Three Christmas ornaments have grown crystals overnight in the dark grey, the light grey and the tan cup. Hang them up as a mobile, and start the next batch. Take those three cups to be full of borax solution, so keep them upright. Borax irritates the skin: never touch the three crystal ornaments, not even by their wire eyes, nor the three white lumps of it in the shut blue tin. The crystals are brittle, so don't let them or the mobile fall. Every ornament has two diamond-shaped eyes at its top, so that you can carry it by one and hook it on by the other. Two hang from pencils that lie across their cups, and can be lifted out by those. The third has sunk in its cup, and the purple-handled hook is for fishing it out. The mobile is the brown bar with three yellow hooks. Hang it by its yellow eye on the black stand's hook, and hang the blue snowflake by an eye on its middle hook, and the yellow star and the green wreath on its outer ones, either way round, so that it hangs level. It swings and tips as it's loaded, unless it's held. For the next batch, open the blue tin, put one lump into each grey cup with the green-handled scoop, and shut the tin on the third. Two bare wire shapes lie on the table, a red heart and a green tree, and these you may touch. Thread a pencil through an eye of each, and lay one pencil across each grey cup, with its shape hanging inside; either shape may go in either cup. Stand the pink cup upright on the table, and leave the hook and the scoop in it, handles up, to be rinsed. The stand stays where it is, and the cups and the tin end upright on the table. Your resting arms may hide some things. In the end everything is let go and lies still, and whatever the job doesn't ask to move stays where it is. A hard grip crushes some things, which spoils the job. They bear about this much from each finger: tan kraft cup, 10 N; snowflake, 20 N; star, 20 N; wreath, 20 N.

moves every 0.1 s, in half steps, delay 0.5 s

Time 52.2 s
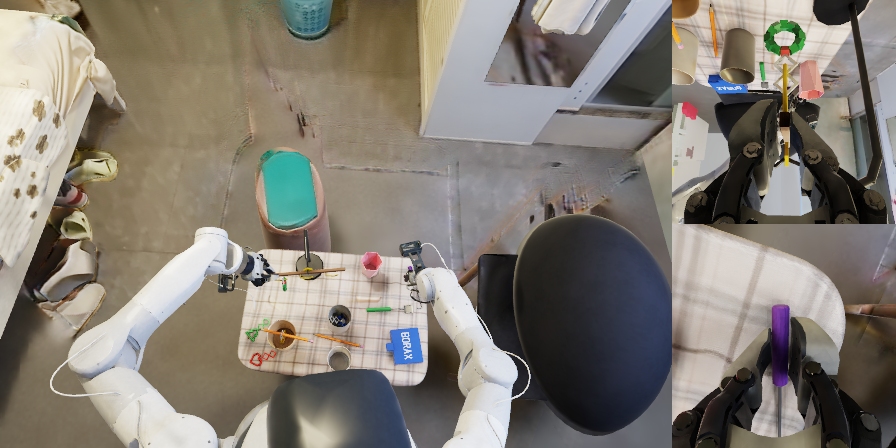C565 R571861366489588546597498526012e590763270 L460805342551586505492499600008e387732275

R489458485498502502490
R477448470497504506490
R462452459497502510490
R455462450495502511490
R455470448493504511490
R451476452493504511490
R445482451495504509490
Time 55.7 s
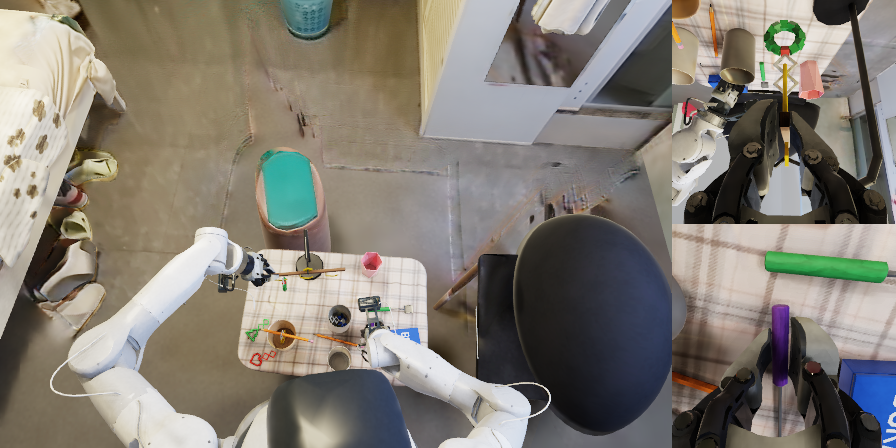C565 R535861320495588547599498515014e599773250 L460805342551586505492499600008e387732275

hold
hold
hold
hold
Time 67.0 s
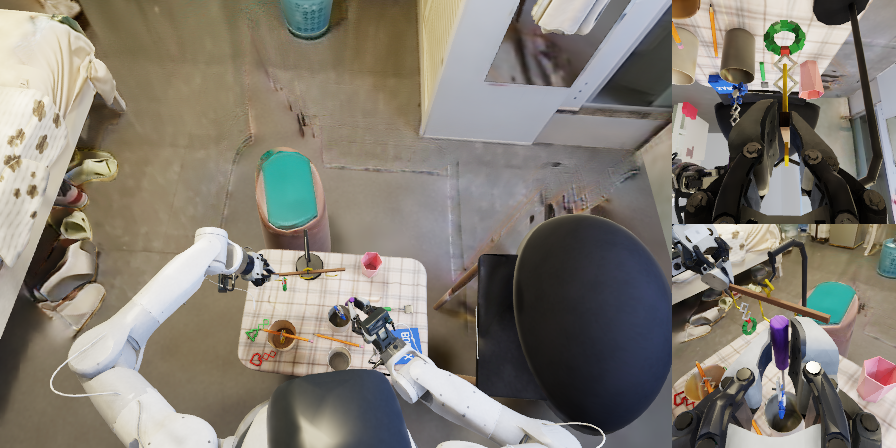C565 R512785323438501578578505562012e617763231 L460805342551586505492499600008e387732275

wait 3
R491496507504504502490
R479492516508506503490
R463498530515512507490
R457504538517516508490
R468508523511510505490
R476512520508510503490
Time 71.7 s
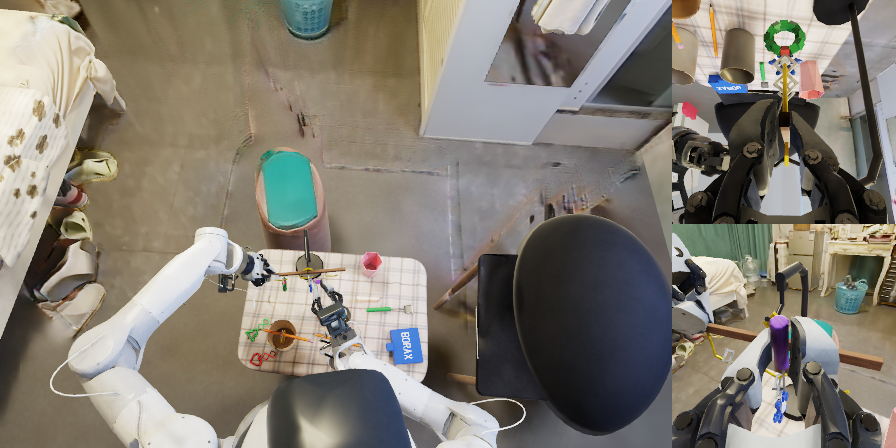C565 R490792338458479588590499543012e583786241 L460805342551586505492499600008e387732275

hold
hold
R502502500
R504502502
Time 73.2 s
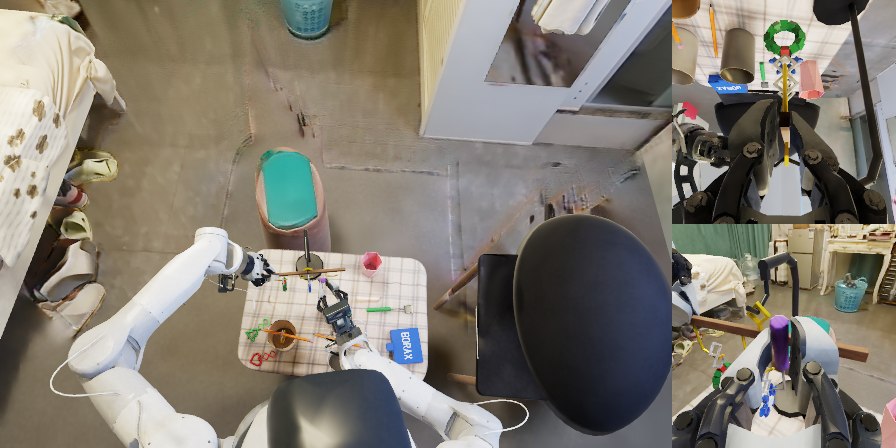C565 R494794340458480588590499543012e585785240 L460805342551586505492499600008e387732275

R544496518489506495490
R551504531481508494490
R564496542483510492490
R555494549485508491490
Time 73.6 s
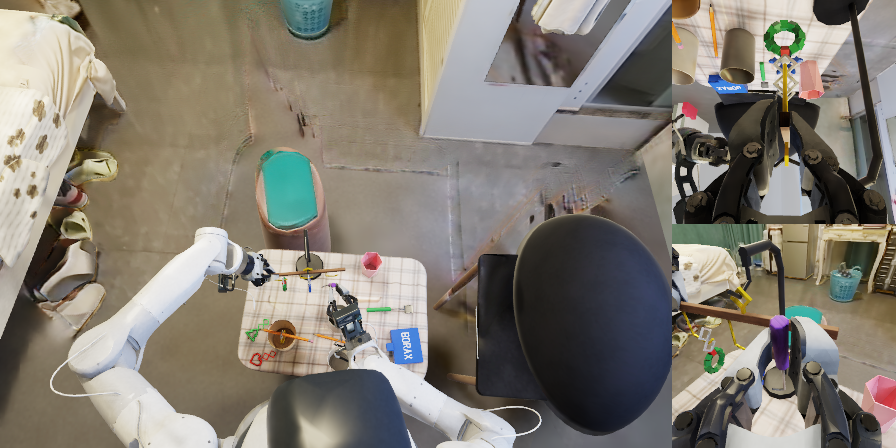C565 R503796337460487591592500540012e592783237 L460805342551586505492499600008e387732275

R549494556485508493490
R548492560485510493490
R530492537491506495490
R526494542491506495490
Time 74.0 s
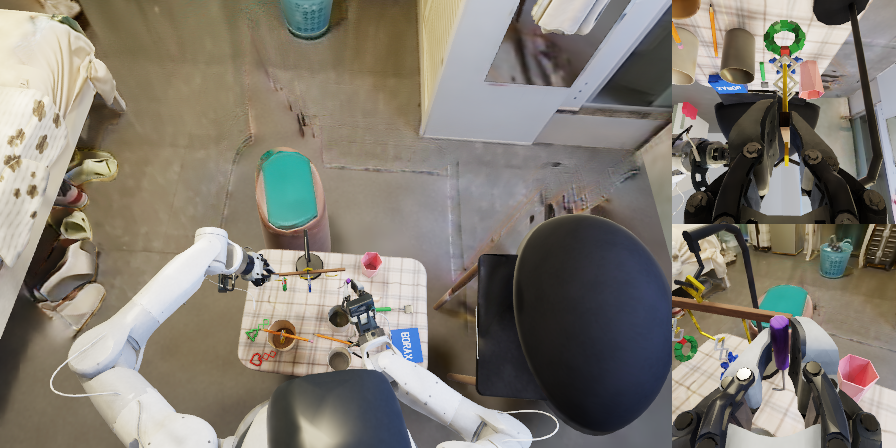C565 R513798341464500593593501536012e599779237 L460805342551586505492499600008e387732275

R529506556485508493490
R535498569487510493490
R520494542493506495490
R516500545491506495490e493488535
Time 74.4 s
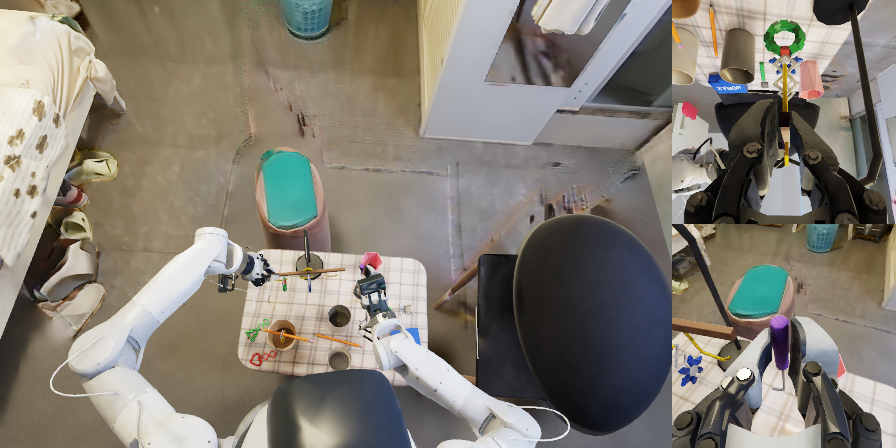C565 R523798351470512595595500530012e602775241 L460805342551586505492499600008e387732275

R518512559487506495490
R522506562489506495490
R517522551491506495490
R512536545493506495490
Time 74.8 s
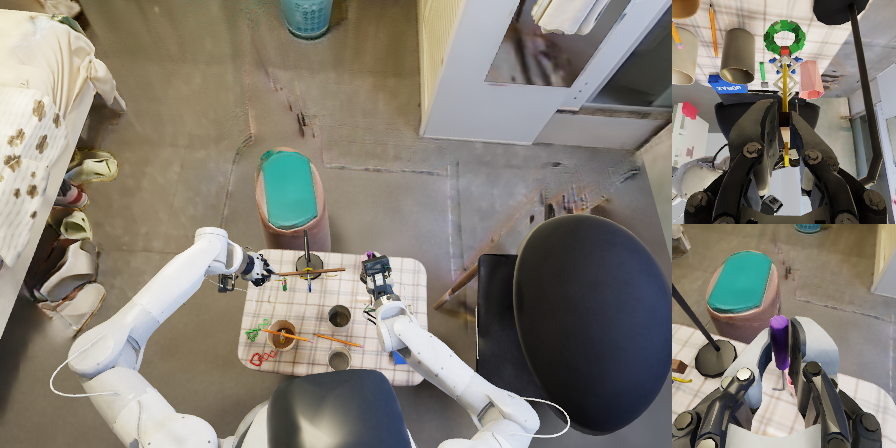C565 R528799361476522594597498525012e601773247 L460805342551586505492499600008e387732275

R506556526494504497490
R505566510
R502570502
R502564500
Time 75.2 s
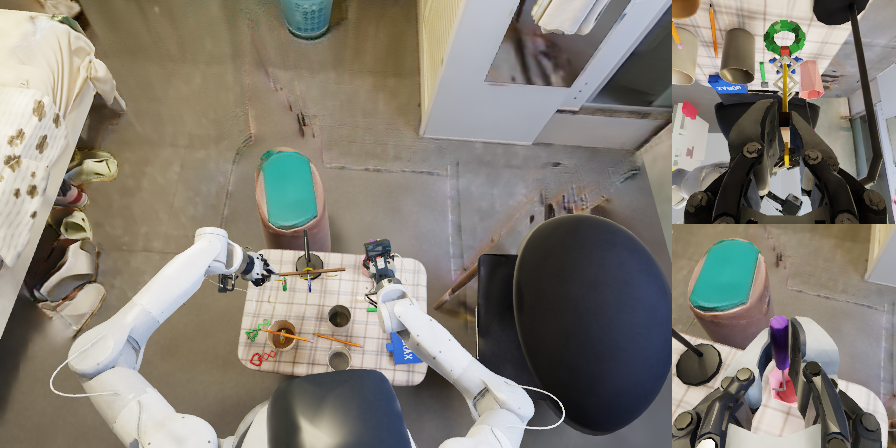C565 R531802371480530593598497522012e598772254 L460805342551586505492499600008e387732275

R500548500
R500538498
R500532498
R502526498
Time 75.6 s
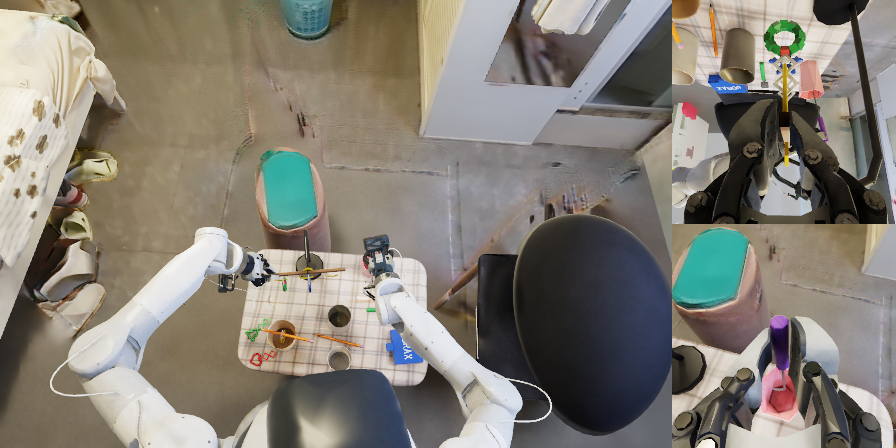C565 R532812376482533593598496520012e593773257 L460805342551586505492499600008e387732275

R502522500
R500518500
R500514498
R500514498
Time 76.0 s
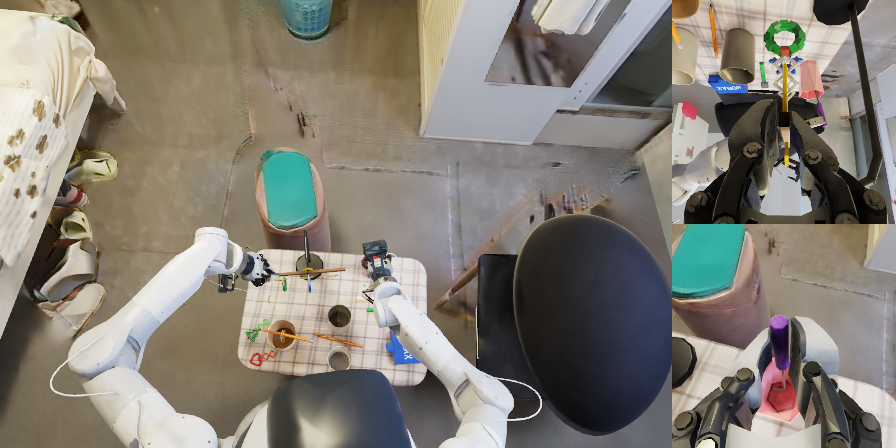C565 R532821376483533593598496520012e589776256 L460805342551586505492499600008e387732275

R500514500
R500516500
R500510500500500500521
R500506498500500500521
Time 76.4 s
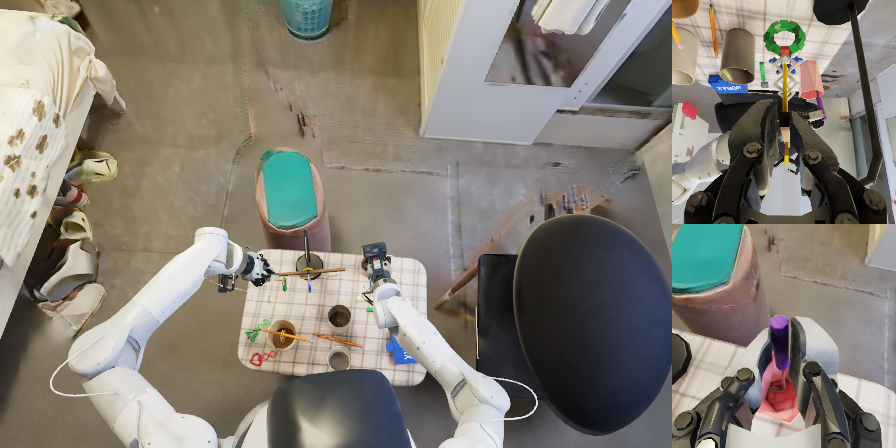C565 R533825376483534593598496520012e587777256 L460805342551586505492499600008e387732275

R500502498500500500516
hold
hold
hold
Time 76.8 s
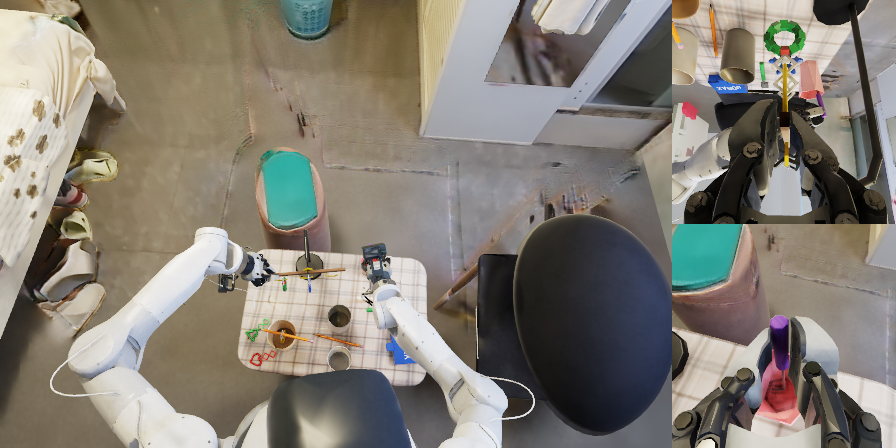C565 R533827377483534593598496520014e586777256 L460805342551586505492499600008e387732275

hold
hold
hold
hold
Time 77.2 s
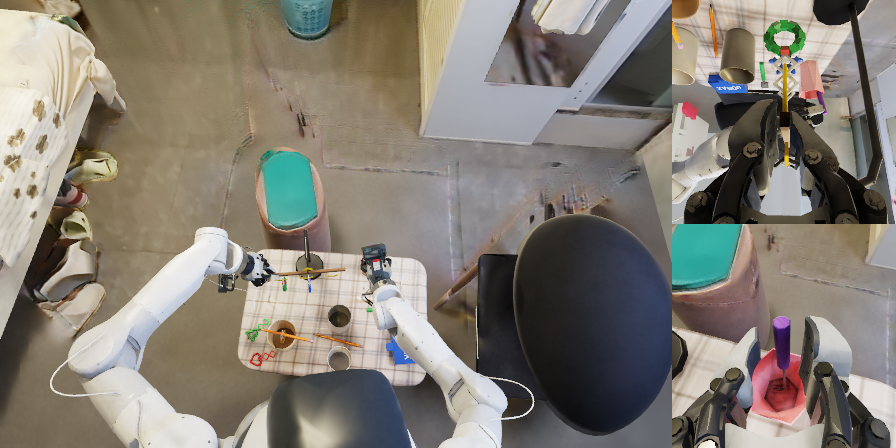C565 R533828376483534593598496520031e587777256 L460805342551586505492499600008e387732275

hold
R501496490
R502492480
R508484461498498502500
R513476449497498506500
R523462444493500515500
R525452443490500521500
R532442451488498527500
R534440457487498531500
R536442460485500532500
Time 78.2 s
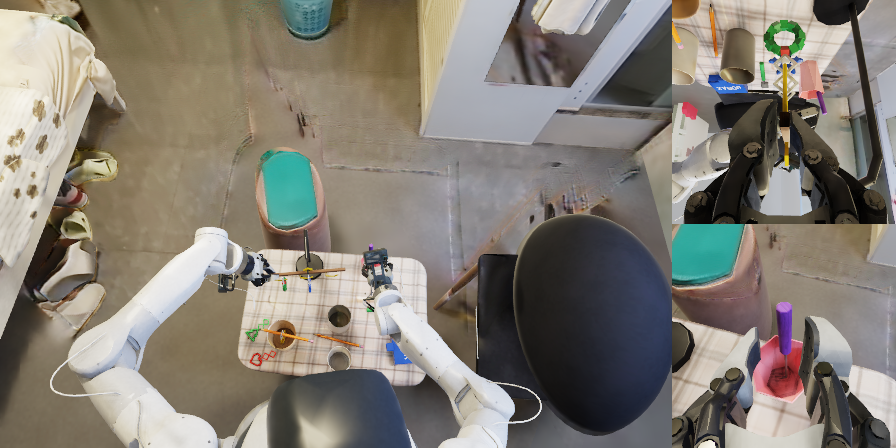C565 R534826371482534592598497520031e591777252 L460805342551586505492499600008e387732275

R532444461483500532500
R530448461483502532500
R529452463483504532500
R527460463483504530500
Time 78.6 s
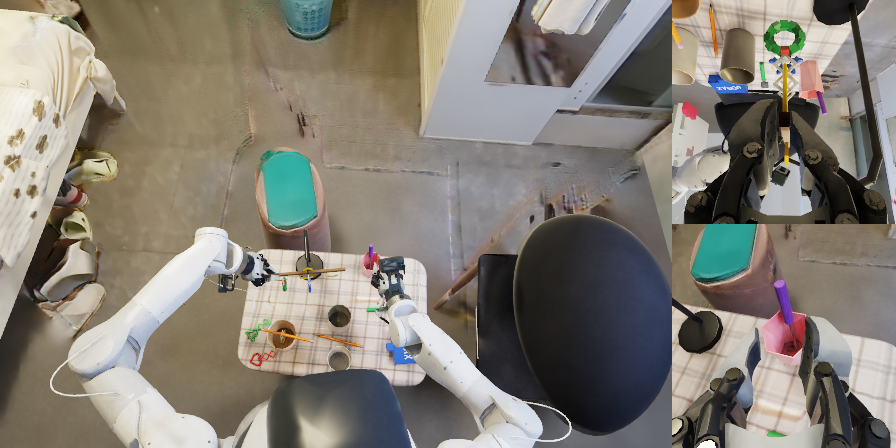C565 R539817359475539589597516521031e603773243 L460805342551586505492499600008e387732275

R527462465483504530500
R525466468481506528500
R523470470478508526500
R519474472478510526505
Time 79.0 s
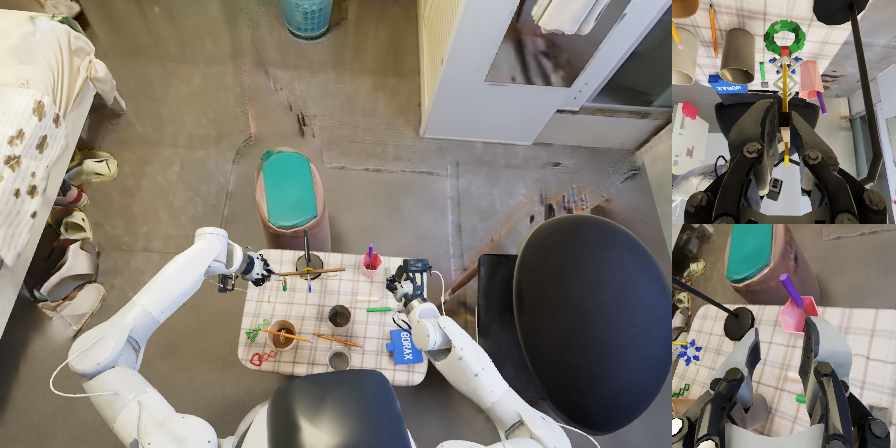C565 R545807351465543583590542516031e613766234 L460805342551586505492499600008e387732275

R520478476478510526505
R516486478476510524500
R514490483476512522500
R509496485474512523500
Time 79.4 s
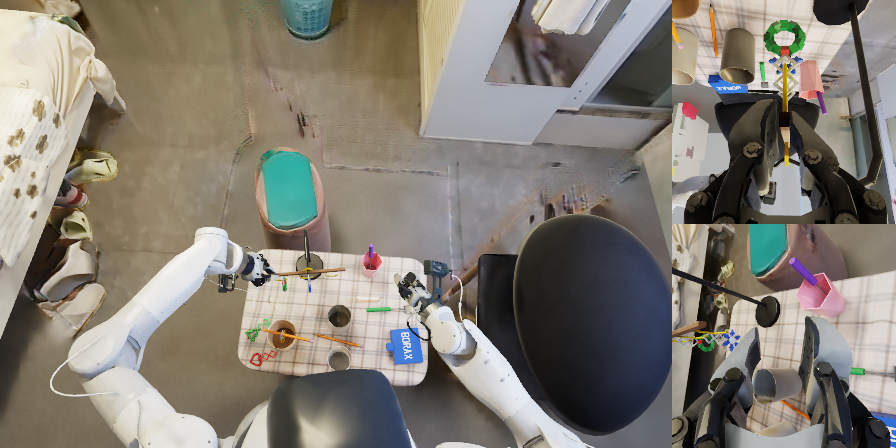C565 R549800343458547578578562504031e619759228 L460805342551586505492499600008e387732275

R507500487474512521500e504492500
R505508491473514517500e499502506
R506516495471516513500
R498522498469518511500
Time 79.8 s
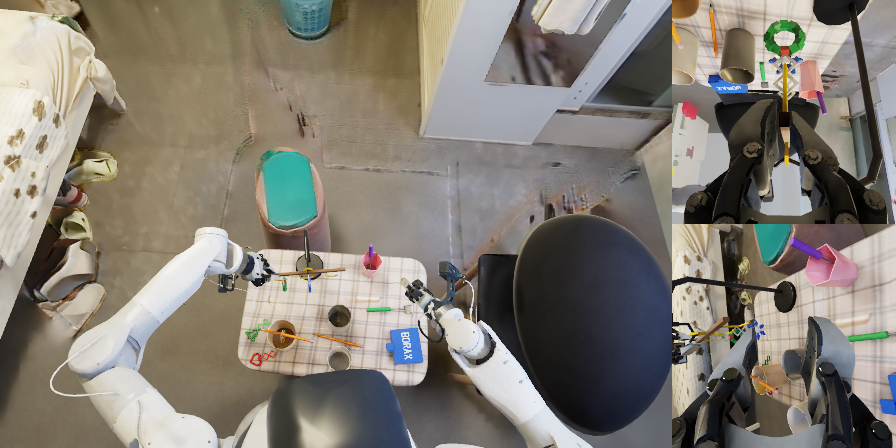C565 R552797337454552572564576486035e622755224 L460805342551586505492499600008e387732275

R494524503471518509500
R488530503470518505500
R488540501470518499500e475530538
R484544498471518495505e480516546
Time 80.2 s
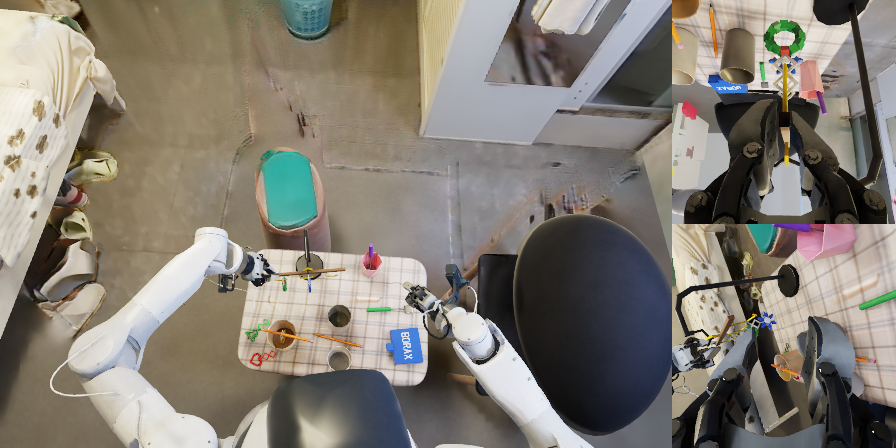C565 R552799333453560564550578463035e622755224 L460805342551586505492499600008e387732275

R486548495471516491505
R481550490473516486500
R487552487474516478500
R486550479476514476500
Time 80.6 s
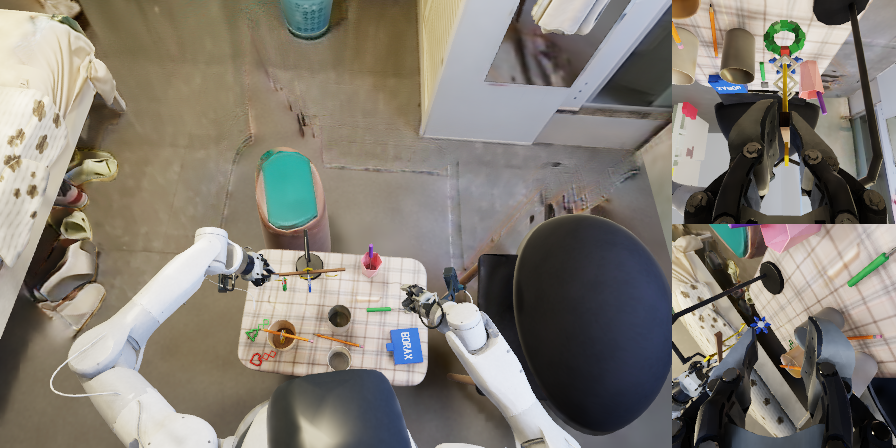C565 R551806332458573555540569439035e617762229 L460805342551586505492499600008e387732275

R488546475479514474500
R487546471481516472500
R485546465481514474500
R486542461485514473500e466502549
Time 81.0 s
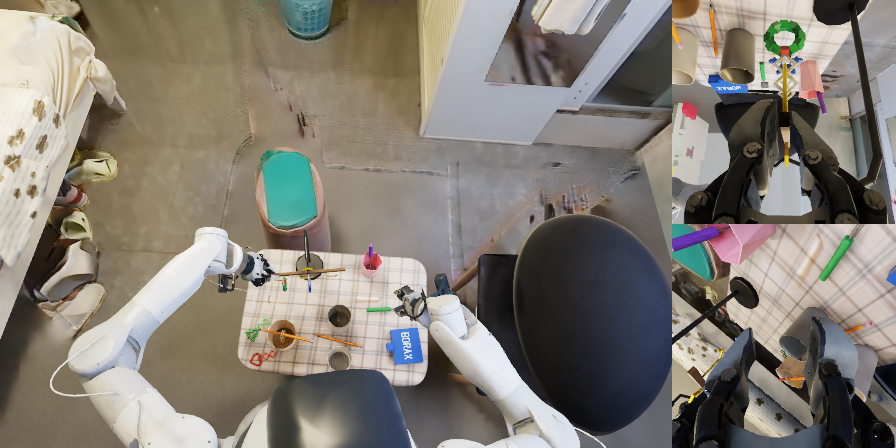C565 R548817329471586542535550421040e614763239 L460805342551586505492499600008e387732275

R490542459487516469500e467494553
R494540458487514467500
R490540455487516469500
R494540458489516469500e460420610
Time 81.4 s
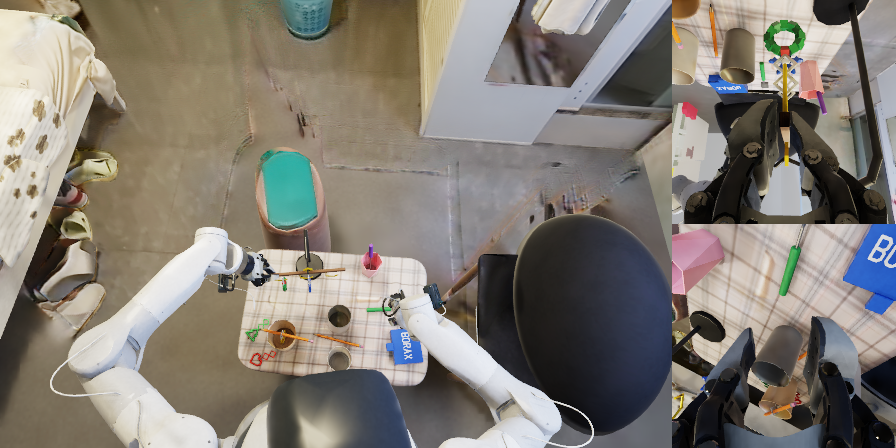C565 R547827323494595529532530410040e608765250 L460805342551586505492499600008e387732275

R506532473495510468500
R506524483498506474500
R502520482496506482505e452466549
R501516488497506484505
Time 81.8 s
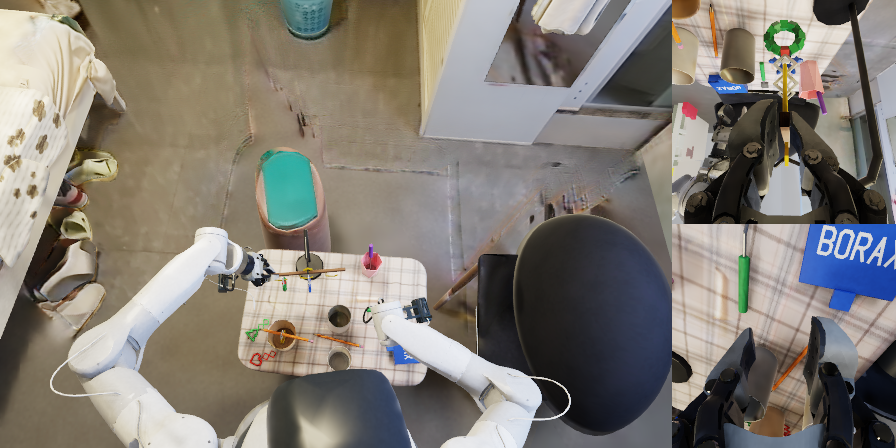C565 R544836313517597518524513404040e600764260 L460805342551586505492499600008e387732275

R503514494499506486500
R499512492499506490500
R499510492499504492500e472482521
R500506496499502494500e476478520
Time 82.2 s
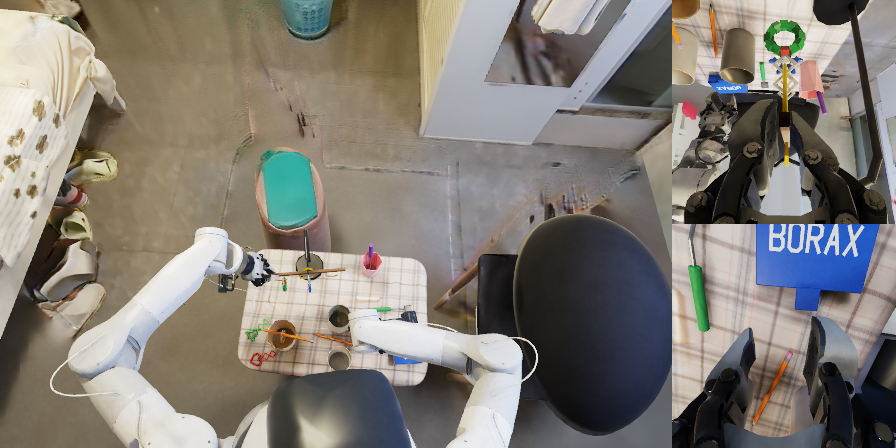C565 R543843305535593510517504402040e591754276 L460805342551586505492499600008e387732275

R502504500501502494500
R502506498499504494500
R499510492497504492500e469486517
R499506494e470474521
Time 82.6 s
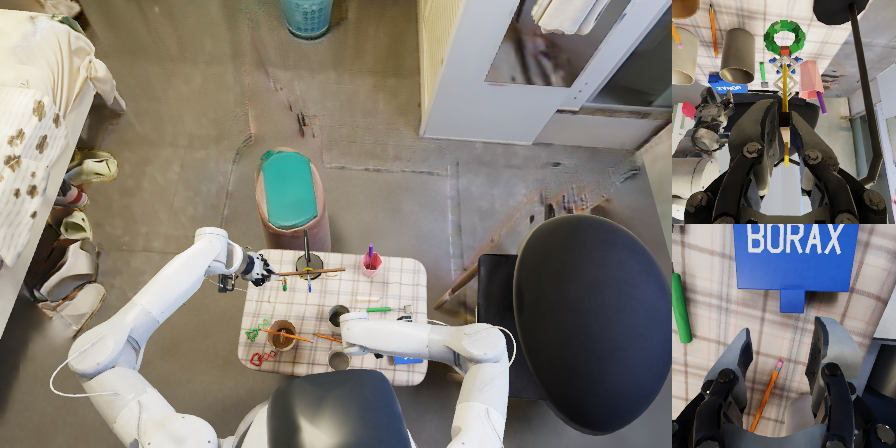C565 R543846302543590506513500401044e584751281 L460805342551586505492499600008e387732275

R503498508
R505498508
hold
hold
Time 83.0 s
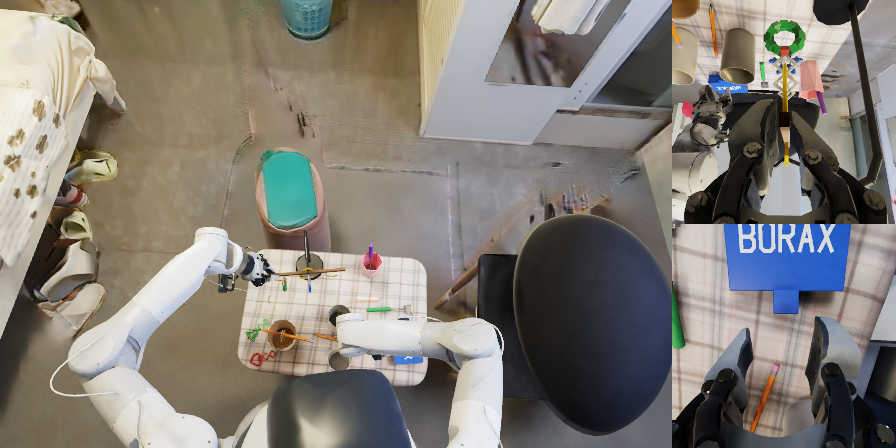C565 R543848300546588504510498401044e580749284 L460805342551586505492499600008e387732275

hold
hold
hold
hold
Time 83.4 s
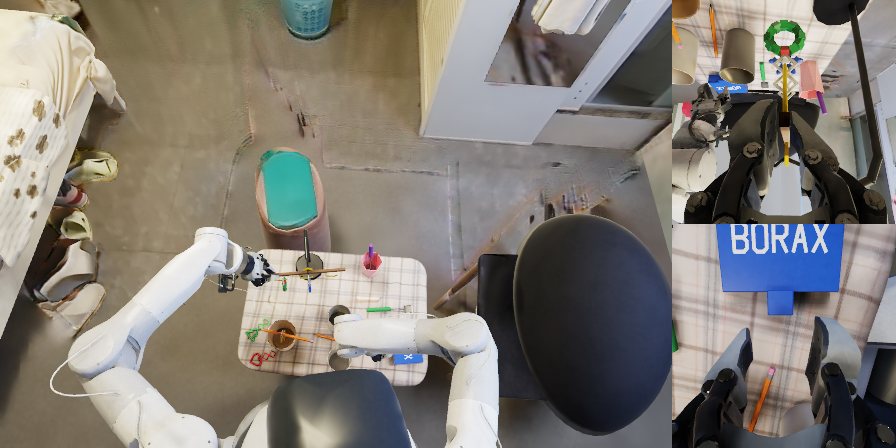C565 R543848300548588503510498401044e577747286 L460805342551586505492499600008e387732275

hold
R506510501
R512520503
R516526500500502500500
R516524499e485482511
R514520497e479474516
R515510507
R512508503
R506510501
R506512499e486490505
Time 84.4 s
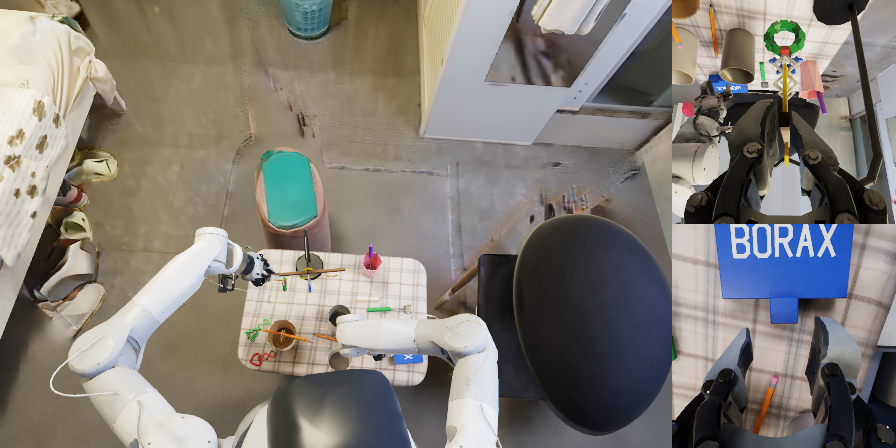C565 R544852300547588503509498400044e576747286 L460805342551586505492499600008e387732275

R508514497e485488507
R510508503
R506504501500500500460
R502502500500500500460
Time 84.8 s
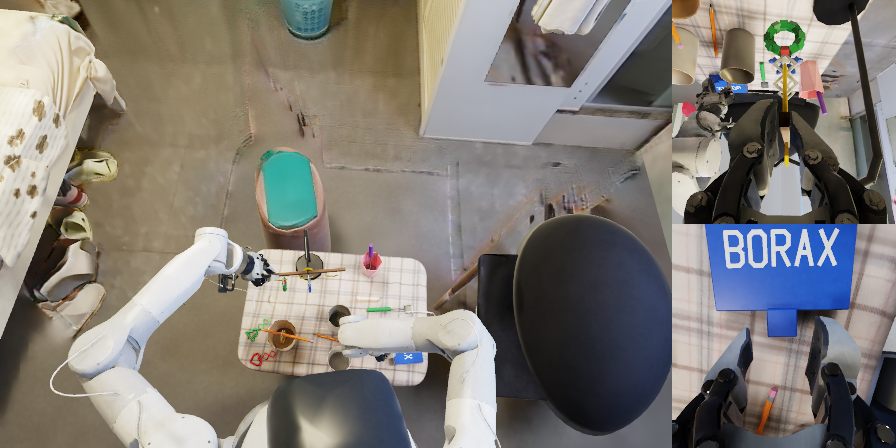C565 R546854301548588503509499400044e574744288 L460805342551586505492499600008e387732275

R502500500500500500470
R502500500500500500477
R502500500500500500477
R502500500500500500477
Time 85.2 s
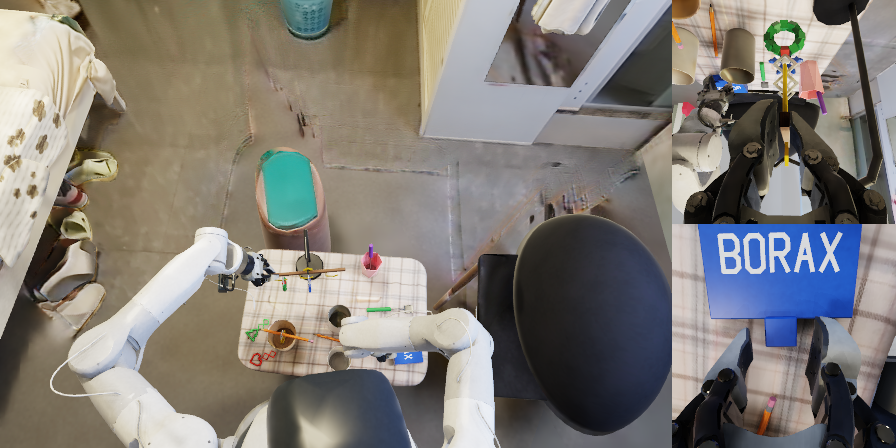C565 R547857301548588503509499400037e572743288 L460805342551586505492499600008e387732275

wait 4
R500496500500500504490
R500492500499500510490
R502482500498500520490
R502474500499500528490
R504468502497502534490
R506464501497500536490
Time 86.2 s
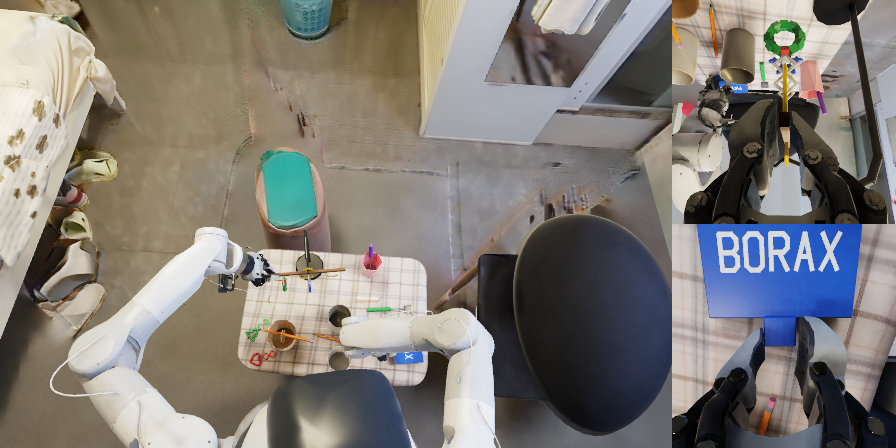C565 R548857301547588503509499400024e574743288 L460805342551586505492499600008e387732275

R510462501497500536490
R512464501496500539490
R516466502498502538490
R520466502497502536490
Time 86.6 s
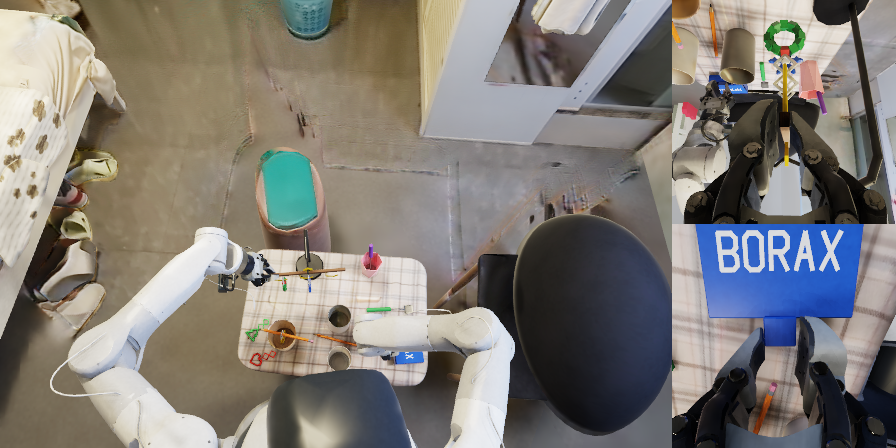C565 R548853301532595502510499400024e584737286 L460805342551586505492499600008e387732275

R522468502497502536490
R524470504497502536490e564496428
R526474504497502536490e556504429
R527476508498504538490
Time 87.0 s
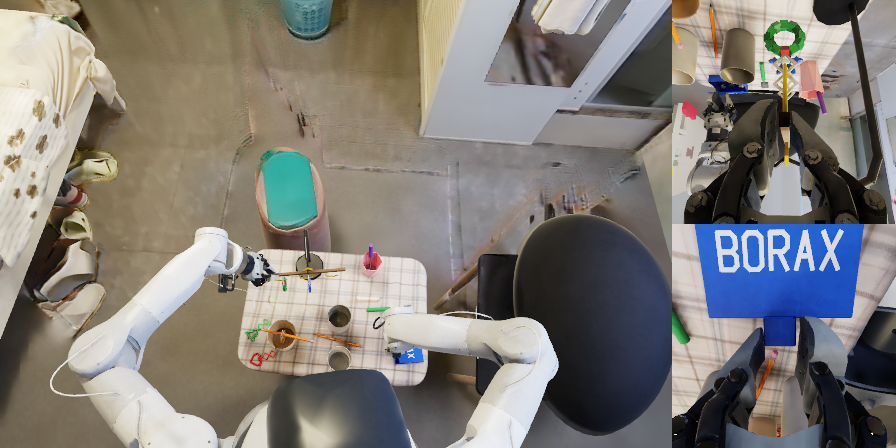C565 R549846301504600500510499401024e602730278 L460805342551586505492499600008e387732275

R531478507496502539490
R533480507495502537490
R529486507498504526490
R520494504500504518490
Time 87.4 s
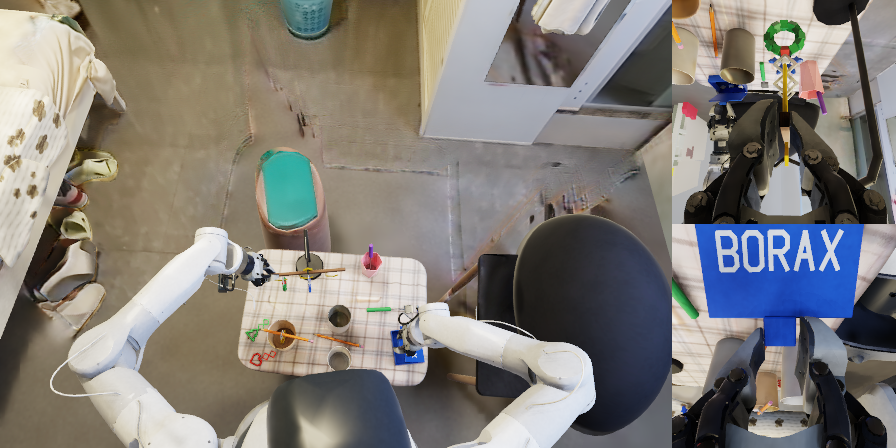C565 R553840301476597497511500401024e616727265 L460805342551586505492499600008e387732275

R514494503500502516490
R514494503497500514490
R513494505497500512490
R511496505499502510490
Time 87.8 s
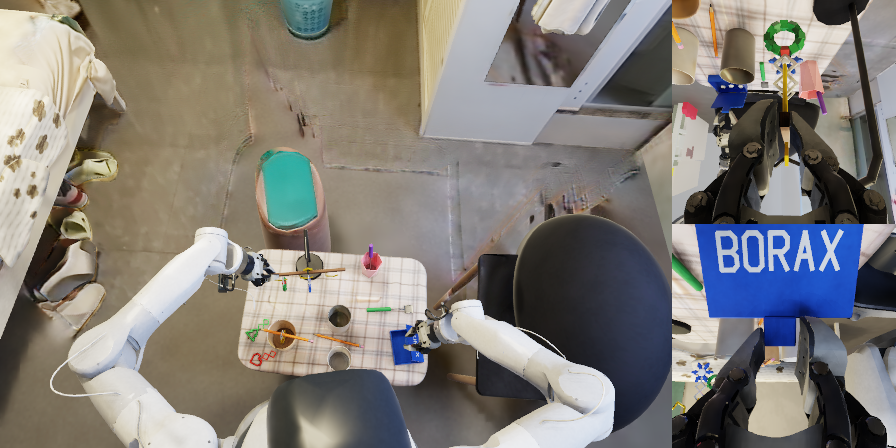C565 R558835301451587495510500401024e622728255 L460805342551586505492499600008e387732275

R506498503501502506519
R502500502500500502519e499494506
R500500502500500500516e497492508
hold
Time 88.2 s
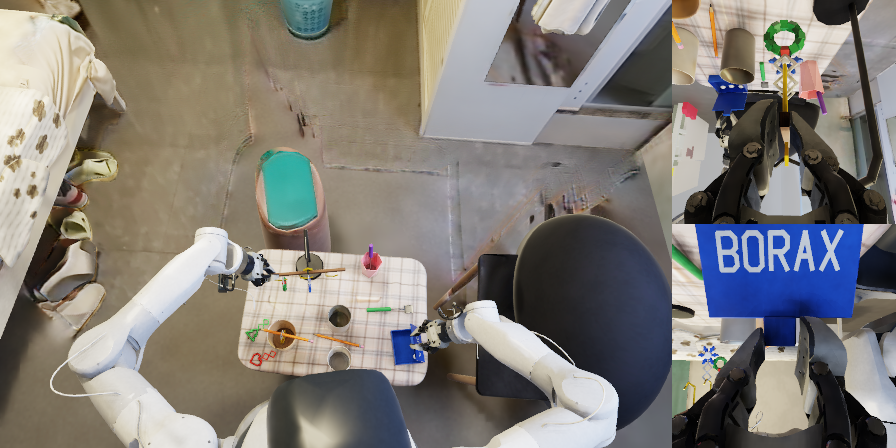C565 R560834302441580494510500400024e623729252 L460805342551586505492499600008e387732275

hold
hold
hold
R500500500499500494500
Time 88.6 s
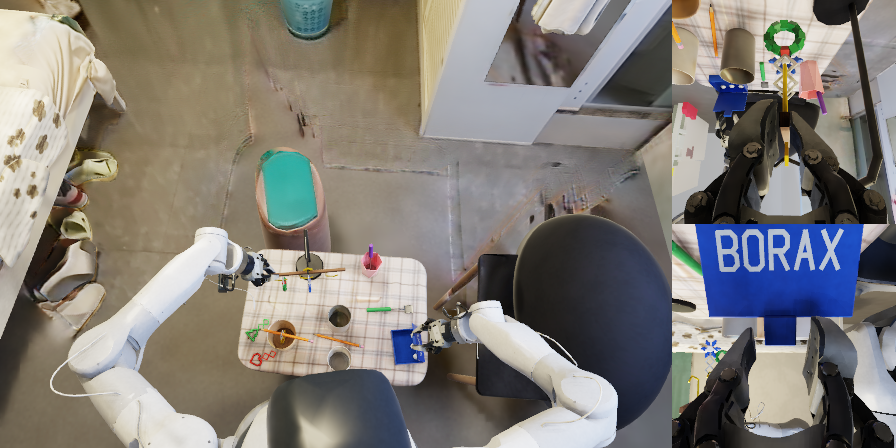C565 R561833302438578494510500400040e623729253 L460805342551586505492499600008e387732275

R502500500501500490500
R498498500502500482500
R500500500501500472500
R496496498503498468500
R496496498505498465500
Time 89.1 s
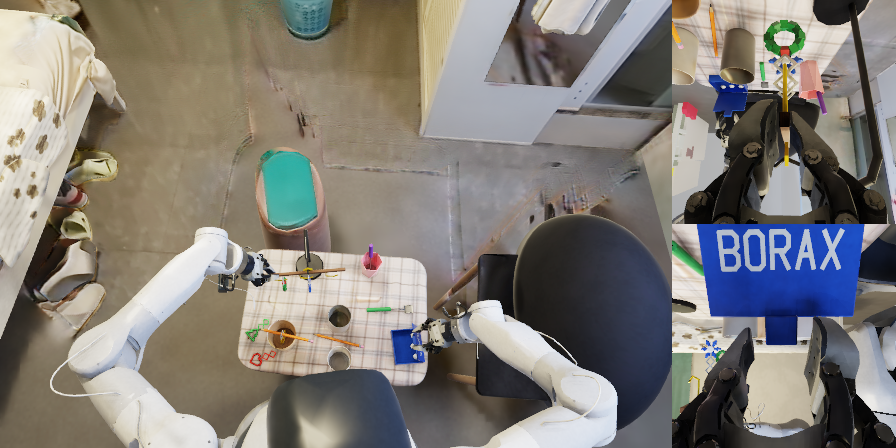C565 R562833302439579495509500400042e623728253 L460805342551586505492499600008e387732275

R494496499505498463500
R496496498503498464500
R494496497503496468500
R496498498503498470500
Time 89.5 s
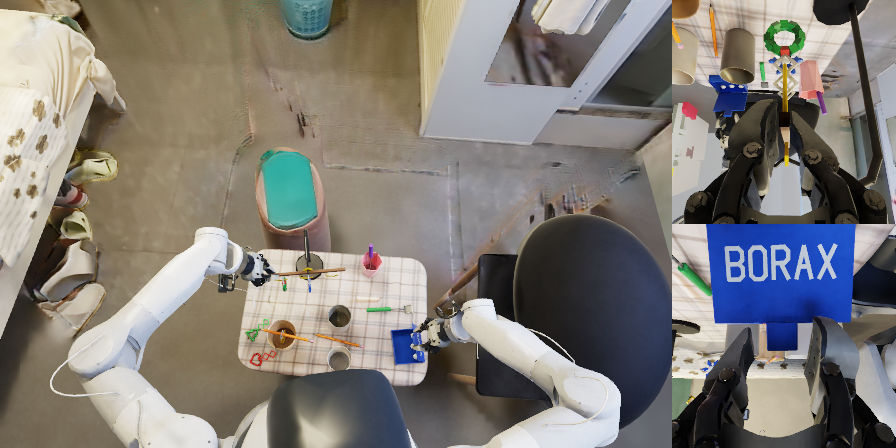C565 R563834302453588496508500400042e623726254 L460805342551586505492499600008e387732275

R498498496502498478500
R498498498501498486500
R500500498499500492500
hold
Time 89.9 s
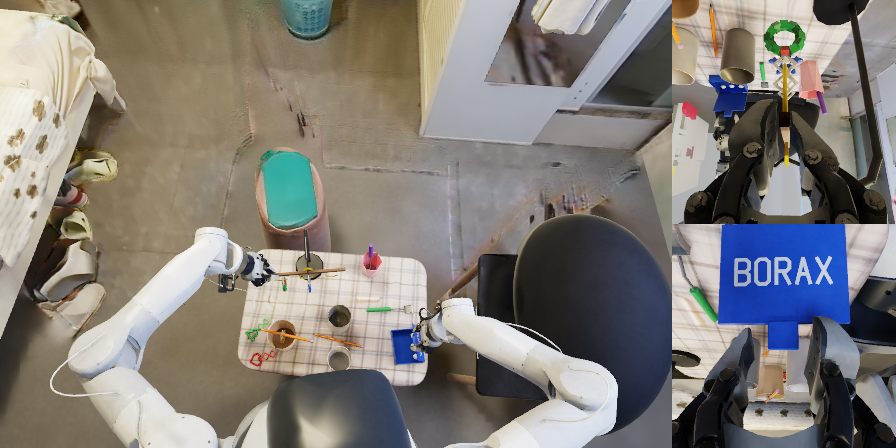C565 R563834302479598498509500400042e621723258 L460805342551586505492499600008e387732275

hold
hold
hold
hold
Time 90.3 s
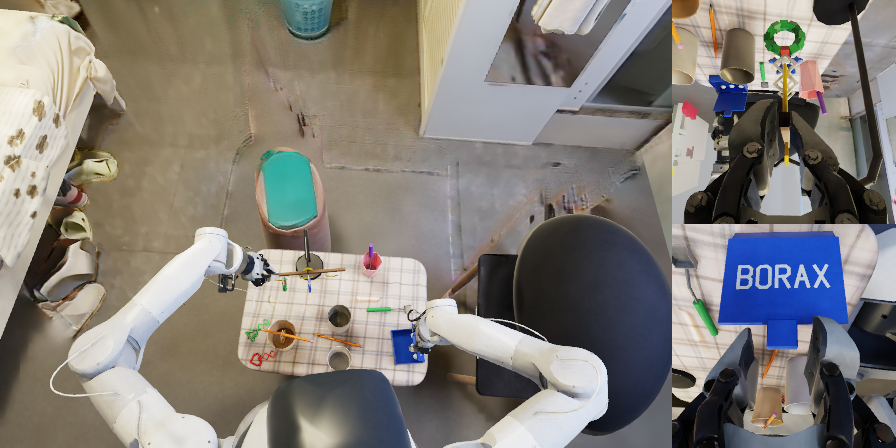C565 R564834302494600499509500400042e618722263 L460805342551586505492499600008e387732275

hold
R500500500500500500460
R500500500500500500460
R500500500500500500472
R500500500500500500477
R500500500500500500477
R500500500500500500477
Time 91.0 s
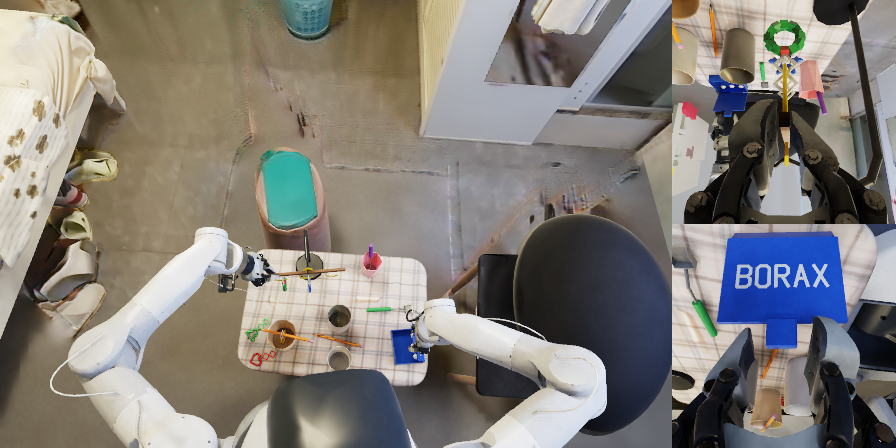C565 R563834302494600499509500400035e617721264 L460805342551586505492499600008e387732275

R504498502501500506490
R508498501499500510490
R520496502498500520490
R526494504499500528490
R537496505497504532490
R541496504495504537490
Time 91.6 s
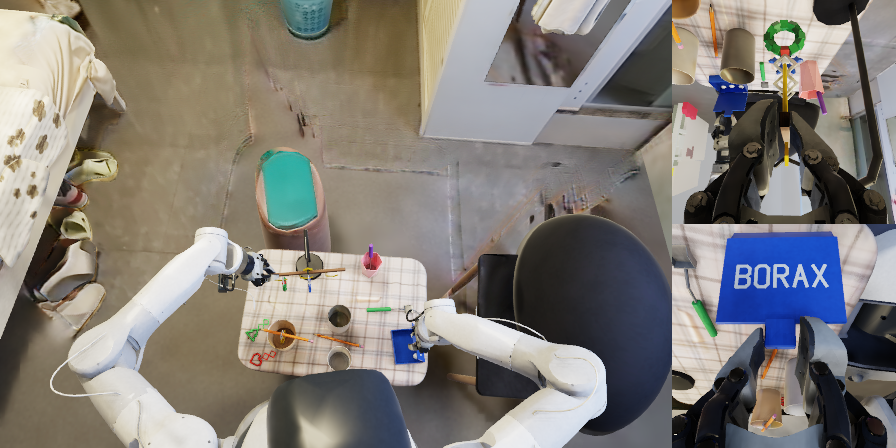C565 R563834302494600499509500400024e618721263 L460805342551586505492499600008e387732275

R541500506497504534490
R537502505499504528490
R528502503498502522490
R524504504498502518490
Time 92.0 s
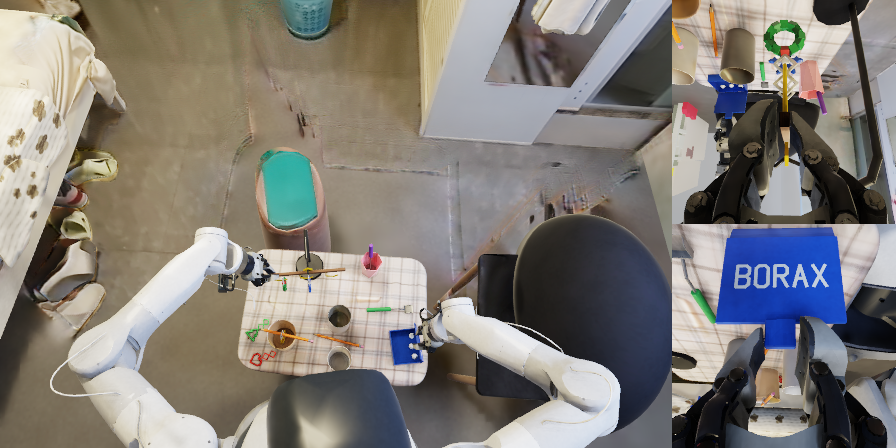C565 R566833302476597497511500401024e622722256 L460805342551586505492499600008e387732275

R520504504498502516490
R518504502497502514490e493498515
R516504502499502514490e494496517
R518504500499500512490
